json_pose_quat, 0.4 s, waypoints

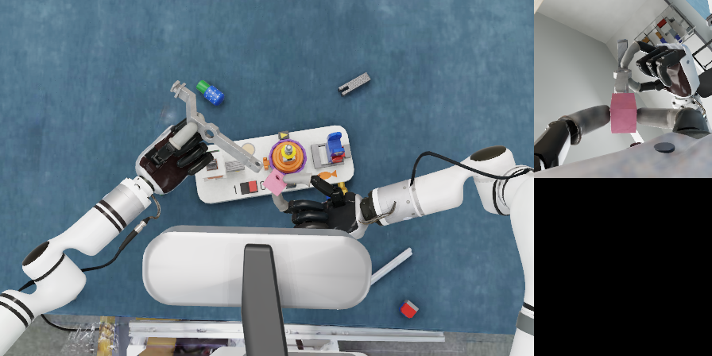R 323 19 252, 59 80 12, -51 48 -71, 21, tips -1 95 123, -16 114 150, -14 79 81, -30 80 71, -46 83 61. L 414 152 277, 51 -48 72, 64 -34 -69, 9, tips -2 95 117, 20 107 143, 18 80 82, 34 81 71, 54 79 71. Camera 199 41 1120, 15 0 -99, 1 -100 0
{"right": {"position": [0.323, 0.019, 0.252], "rotation": [0.747, -0.505, 0.430, 0.051], "gripper": 0.021, "thumb": [-0.001, 0.095, 0.123], "index": [-0.016, 0.114, 0.150], "middle": [-0.014, 0.079, 0.081], "ring": [-0.030, 0.080, 0.071], "little": [-0.046, 0.083, 0.061]}, "left": {"position": [0.414, 0.152, 0.277], "rotation": [0.447, -0.114, 0.360, -0.811], "gripper": 0.009, "thumb": [-0.002, 0.095, 0.117], "index": [0.020, 0.107, 0.143], "middle": [0.018, 0.080, 0.082], "ring": [0.034, 0.081, 0.071], "little": [0.054, 0.079, 0.071]}}

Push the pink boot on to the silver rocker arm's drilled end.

{"right": {"position": [0.323, 0.022, 0.253], "rotation": [0.749, -0.507, 0.424, 0.052], "gripper": 0.000}, "left": {"position": [0.414, 0.152, 0.278], "rotation": [0.446, -0.115, 0.358, -0.812], "gripper": 0.000, "thumb": [-0.002, 0.094, 0.117]}}
